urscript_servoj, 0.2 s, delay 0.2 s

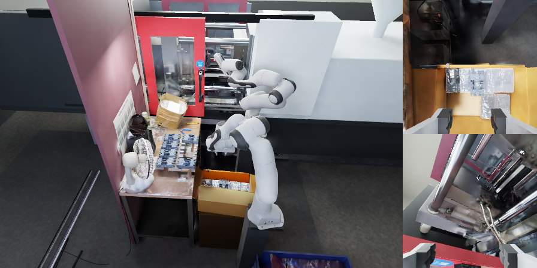R joints -50 -65 12 -167 -25 171 147, 305 -638 550, 57 -75 -34, -52 -1 -85, 69. L joints -9 16 -47 -139 20 148 64, 253 4 147, -2 -1 -100, -100 3 2, 41. Camera 306 1344 1460, 5 -76 -64, -100 -7 0
servoj([-0.8773, -1.1276, 0.2102, -2.9178, -0.4291, 2.9894, 2.5685]) # right
rq_move(31) # right
servoj([-0.1521, 0.2790, -0.8271, -2.4323, 0.3574, 2.5891, 1.1188]) # left
rq_move(121) # left

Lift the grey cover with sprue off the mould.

servoj([-0.7986, -1.0254, 0.1150, -2.8551, -0.3088, 2.9958, 2.4179]) # right
rq_move(25) # right
rq_move(119) # left
